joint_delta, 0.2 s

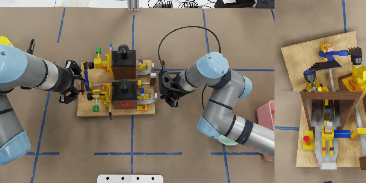R joints 35 -64 93 -57 120 -18, 431 -140 64, 0 35 -94, 100 3 1, 4. L joints -35 -113 -119 -98 -106 -150, 429 179 206, 24 -22 -95, 95 -15 27, 38. Camera 187 -18 796, 35 -1 -94, 0 -100 1

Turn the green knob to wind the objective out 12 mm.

R500500501500499500501 L582562463419610768501
